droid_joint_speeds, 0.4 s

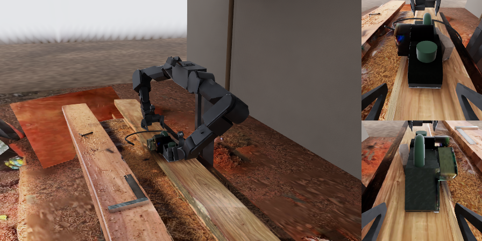R joints -53 60 109 -122 -35 12 -5, 292 -83 160, -4 91 -40, 100 4 -1, 99. L joints 12 -85 -63 106 18 -35 40, 284 282 161, 6 -93 -36, -100 -7 1, 98. Torso joints 17. Base. Camera 803 1738 898, -33 -88 -34, -94 35 0

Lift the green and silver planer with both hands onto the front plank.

[0.00, -0.01, 0.00, -0.01, -0.01, 0.00, 0.00, 0.00, 0.00, 0.00, 0.00, 0.03, 0.00, 0.00, 0.00, 0.00, 0.000, 0.000, 0.000, -0.002]
